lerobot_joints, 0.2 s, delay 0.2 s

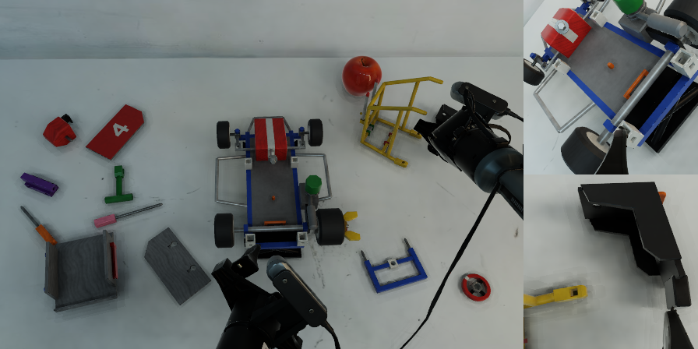R joints 6 128 -97 -39 43 69, 540 -328 57, 46 -39 -80, -64 -77 0, 27. L joints -64 95 -46 92 40 -84, 291 9 123, 80 -23 -55, -55 -63 -54, 69. Camera 97 23 684, 53 0 -85, -1 -100 0
{"right_j1.pos": 6.2, "right_j2.pos": 127.8, "right_j3.pos": -97.2, "right_j4.pos": -39.3, "right_j5.pos": 43.1, "right_j6.pos": 69.4, "right_grip.pos": 27, "left_j1.pos": -63.9, "left_j2.pos": 95.1, "left_j3.pos": -46.3, "left_j4.pos": 91.7, "left_j5.pos": 40.0, "left_j6.pos": -84.0, "left_grip.pos": 70}

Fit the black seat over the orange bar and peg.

{"right_j1.pos": 6.2, "right_j2.pos": 127.6, "right_j3.pos": -97.2, "right_j4.pos": -40.2, "right_j5.pos": 42.4, "right_j6.pos": 69.4, "right_grip.pos": 25, "left_j1.pos": -64.0, "left_j2.pos": 95.1, "left_j3.pos": -46.3, "left_j4.pos": 91.7, "left_j5.pos": 40.3, "left_j6.pos": -84.0, "left_grip.pos": 70}
